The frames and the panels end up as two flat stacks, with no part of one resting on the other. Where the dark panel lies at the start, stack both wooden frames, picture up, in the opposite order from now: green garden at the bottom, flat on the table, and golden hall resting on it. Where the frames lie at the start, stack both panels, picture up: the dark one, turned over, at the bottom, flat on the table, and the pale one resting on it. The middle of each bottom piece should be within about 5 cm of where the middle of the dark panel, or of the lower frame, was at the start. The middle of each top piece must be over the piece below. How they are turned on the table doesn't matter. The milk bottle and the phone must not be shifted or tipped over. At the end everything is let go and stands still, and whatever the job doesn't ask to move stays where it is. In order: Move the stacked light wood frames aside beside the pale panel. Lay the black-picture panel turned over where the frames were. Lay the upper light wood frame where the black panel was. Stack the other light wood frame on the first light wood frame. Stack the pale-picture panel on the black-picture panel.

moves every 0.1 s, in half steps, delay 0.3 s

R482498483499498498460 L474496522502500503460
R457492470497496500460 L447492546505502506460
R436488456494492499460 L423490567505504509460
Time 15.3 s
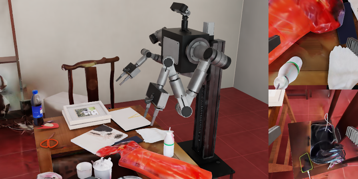C519 R469679787427563473466501594092e577659842 L516665595470595491470499595092e564654605

R426488446494492499460 L408488581506502511460
R422490442493492501460 L405494586509502511460
R422498442492490499460 L403504587509504511460
R423508443493492498472 L405520586507504512471
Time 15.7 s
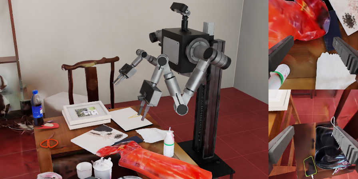C519 R459679778431565467461505592041e562666836 L501664608464593495472494596042e559653611

R427516445494492499485 L408532584506502511484
R427518445493492501500 L411540581507502509500
R427518445493492498500 L408542581509504511500e496502531
R427512445493492498500 L410542580507504509500
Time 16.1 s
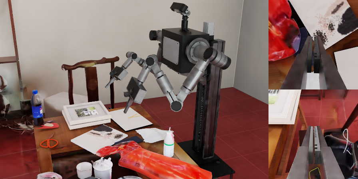C519 R444683765436566459454511588000e543671827 L480668627456590501475487596000e555653621

R427506445492492499500 L411540581507502509500
R427500445493492498500 L410540583506502511500
R424498445493492498500 L410540583506504511500
R428496447492492499500 L412536578507504509500
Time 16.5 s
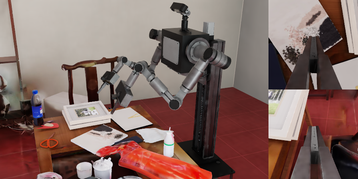C519 R430688753442565452448516584000e529671819 L461677645449586507479479595000e554653629

R432496449493494498500 L415534576507502509500
R445494462494496499500 L436526557506502508500
R458492475496496501500 L453516541504502505500
R476494488 L475506520
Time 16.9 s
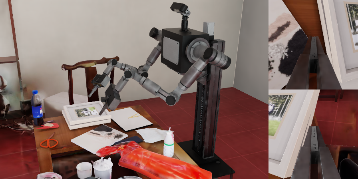C519 R416690741448565445444522580000e517668812 L442687662444582513482473595000e550650636

R489492499 L492498506
R492494503
R492492503
R492492503
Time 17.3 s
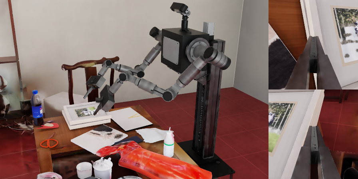C519 R411689737449564443442523578000e511665808 L436689668442580514484472595000e547646639

R492494503
R496496501
R497498500
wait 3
R485510487496494498500 L486510485497500510500
R472522474489490496500 L471520469495500516500
R482542483493494498500 L486546478496500508500
R496562495 L499564496
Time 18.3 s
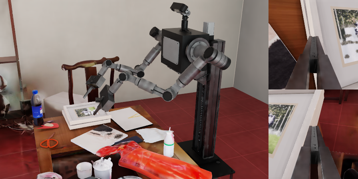C519 R409691735451563440439525575000e510665808 L433689666438577514485471595000e548648639

R502562499 L501562502
R502554499 L500552500
R502534496 L500532503
R502516493 L498516507
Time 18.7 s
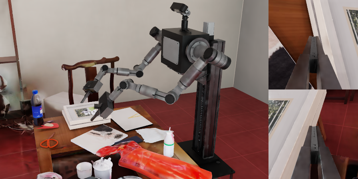C519 R407700734452562438438527574000e509664806 L433700664436576513486473595000e550650638

R505506484 L494506515
R510502474 L491500525
R513500475 L492490526
R514498479 L496484524
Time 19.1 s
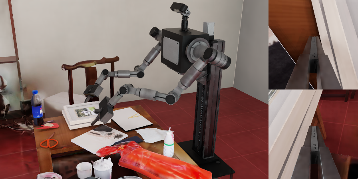C519 R408706732452562438439527574000e511665805 L432706665437576512486473595000e551650639

R511484484 L496474518
R507470489 L495466514
R504462489 L494456515
R503456488 L494452515
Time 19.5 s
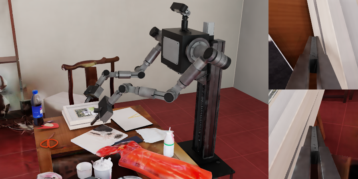C519 R408705731451563440439525576000e511666804 L432705666438578509483475595000e549648641

R504472489 L495470514
R504490489 L495488514
R505496491 L497494515
R505498491 L498492514
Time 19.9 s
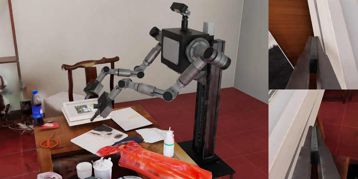C519 R408698730450563440439524576000e510665804 L432698666438578509482475595000e548647641

R505496491 L497492512
R507496489 L495494514
R506496488 L495494514
R504496489 L497492512
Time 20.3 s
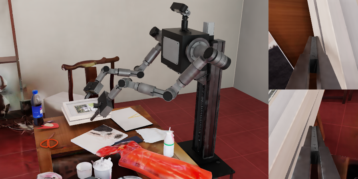C519 R408699731450563440440524576000e510665804 L432698667438578509482475595000e548647641

R505496491 L497492512
R507496489 L497494512
R507496489 L497494512
R510494470 L501492494
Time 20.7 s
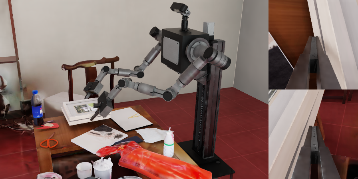C519 R408699731450563440440524576000e510665803 L432698667438578509482475595000e548647641

R512494450 L505492474
R519492417 L511494439
R524492393 L515496415
R525490379 L518496403
R526490376 L519496400501500502500
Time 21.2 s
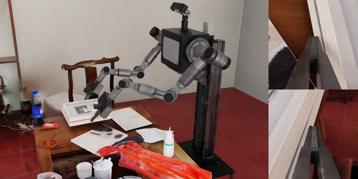C519 R409698722450563441440525576000e510664798 L433697658438578509483475595000e550649635

R526488376497496500500 L517496398
R527488378 L519496400
R525488379 L519496400
R524488380 L517496401
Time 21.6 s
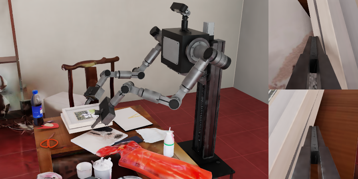C519 R414698698451563440439525576000e510660784 L438697634438578508482475595000e555653622

R522486392 L516494412501500502500
R523486402497496500500 L513492422
R518498425 L508504445
R513506445 L505514464
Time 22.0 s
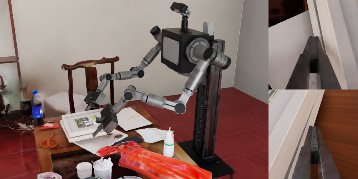C519 R419698672452564439439525575000e507652769 L443697608438578508481475595000e560653608

R507514467 L502518486
R505514484 L498518501
R502516496 L499516506
R503516500 L501514504
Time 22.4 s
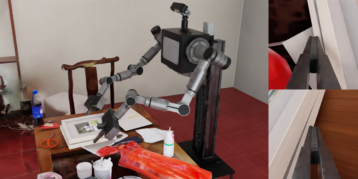C519 R420700663453563439438526574000e505647764 L445700599438578508481475595000e562652603

R495508509 L505508491
R485500519 L507504477
R493500513 L505502486
R498502504
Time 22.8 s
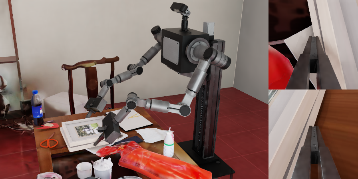C519 R420703663453562437437526573000e505646764 L445703600437577510483474595000e563653603

hold
hold
hold
hold
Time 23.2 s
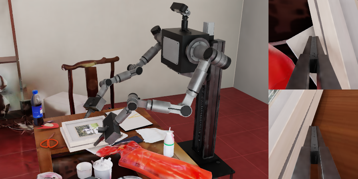C519 R419702665453562437437527573000e505647765 L445702599436576511484473595000e564652601

R500470500 L500472500
R500440500 L500444500
R511424517504502495500 L514430515502496496500
R521418534507502487500 L528424529504494492500
R540454568513504475500 L556456556509488485500
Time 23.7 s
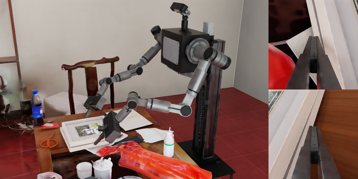C519 R419696664453562437437527573000e505647765 L445697599437576511484473595000e563652601

R557492593519508465500 L580490580511484479500
R561506602521510461500 L587506590512484476500
R561502602521508461500 L586504588514482476500
R560502603519508463500 L586504588514484476500
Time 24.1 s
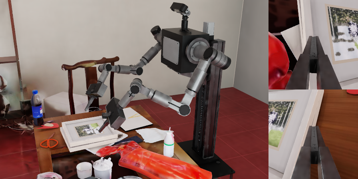C519 R428685677464575445445531578000e505648766 L457686610444582510472470591000e562653605

R561502602519510463500 L584502589512484476500
R560510600521508461500 L584510589512482476500
R559516599519508463500 L583516588513484477500
R553536588517508467500 L574536577511486481500
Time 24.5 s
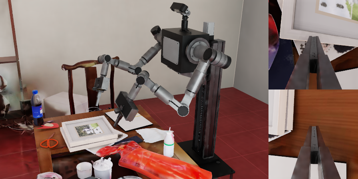C519 R443686703489592461462532587000e502648770 L478687632461591513452468581000e564659618

R546552576515506471500 L564552567509488483500
R535550559511506479500 L550550552506490485500
R526542543508504484500 L538542539505492491500
R513524523505502491500 L520522520504496495500
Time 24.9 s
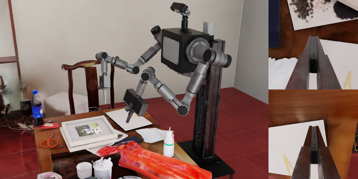C519 R453692719508596472473529592000e500649773 L491694646471594516440469574000e567663628

R502506506 L505506504
hold
hold
hold
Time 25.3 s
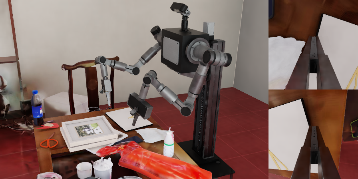C519 R456698725514596476477527594000e501651776 L497699651475595518436470571000e572666633

R504518499504500505500 L501518504495498496500
R508536497509500511500 L499536506488498494500
R509538498510498510500 L499536506488498494500
R506534498509498508500 L499532506489498493500
R504524499505500506500 L501522504495498496500
R502514499 L501514502
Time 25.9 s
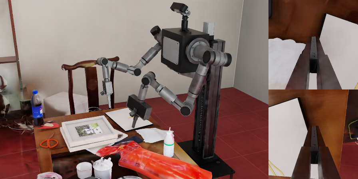C519 R457704725509598481475521595000e503653776 L496705652478597511434477572000e572666634

R500512497 L505512504
R503510498 L506510508
R507506492 L502506509
R508504484 L496504508
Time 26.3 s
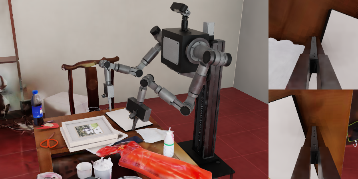C519 R458707724506598483475518595000e506655775 L497709653480598509433480572000e572666635

R507502487 L495502506
R507498492 L496498508
R507496492 L498494507
R505494494 L498492507
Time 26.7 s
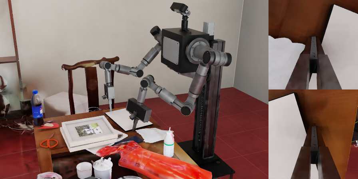C519 R458708723506599484475517595000e507655775 L497710654480598508433481572000e573666636

R504478495 L498478507
R502464496 L498462504
R502476496 L496476505
R502494496 L496494505
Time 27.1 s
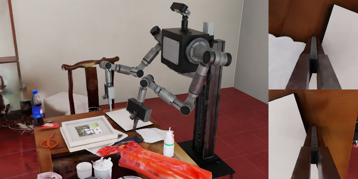C519 R459707723506599484475517595000e507655774 L498708653481598507433482572000e572666637

R502500496 L496498505
R504500495 L496498505
R504498495 L498498504
R502498496 L498498507
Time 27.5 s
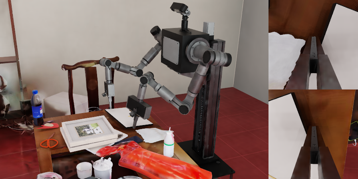C519 R458704723505599484475516595000e505653773 L498705653481598507433482572000e569664637

R502498496 L498500507
R502500496 L498500504
R501468504500500490500 L495466509509502493500
R500434510503502480500 L491434515519502483500
R494408515503504475500 L485408519526502478500
R493396521504504469500 L484394522528502474500
R485396527500504477500 L475392527523502480500
R477398533499504486500 L467394533520504487500
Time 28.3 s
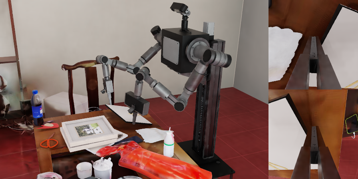C519 R459692725518597486479517596000e497645772 L497694656494598519431482570000e559656639

R454428545490502510500 L447424549503502513500
R434456556480500533500 L428452563487500535500
R434476559479500542500 L429470565481502540500
R434480556479502544500 L429474565479502544500
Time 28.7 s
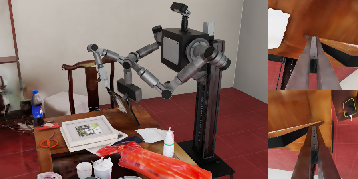C519 R452672733524596483482521596000e487635775 L489673663499596529431478569000e545642643

R432482553479502542500 L426478562479500544500e505508506
R432484550479500542500 L425480560480500543500e500504497
R422490530480500543500 L415484540480502543500
R413496512479500542500 L404488523480502543500
